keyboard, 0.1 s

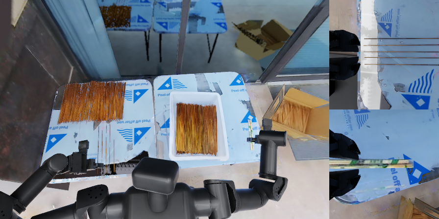R 616 1201 392, 4 96 29, 99 0 -14, 24. L -396 1149 204, 11 99 10, 98 -12 13, 11. Camera 1288, 1 88 47, 100 -1 0

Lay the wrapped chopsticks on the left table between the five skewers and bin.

R> a14 r9 w1 x10
